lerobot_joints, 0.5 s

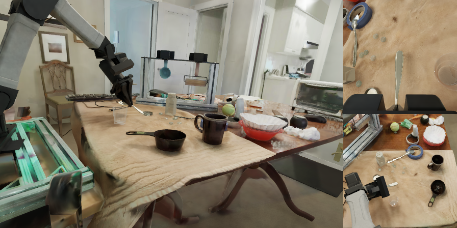R joints 28 112 80 -41 42 99, 418 132 58, 50 -49 -71, -86 -33 -38, 4. Camera 204 -655 232, 45 86 -25, 89 -45 8
{"j1.pos": 28.1, "j2.pos": 112.4, "j3.pos": 79.9, "j4.pos": -40.9, "j5.pos": 41.8, "j6.pos": 98.5, "grip.pos": 6}

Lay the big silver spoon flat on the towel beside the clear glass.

{"j1.pos": 31.1, "j2.pos": 115.1, "j3.pos": 80.0, "j4.pos": -44.7, "j5.pos": 44.7, "j6.pos": 104.5, "grip.pos": 0}
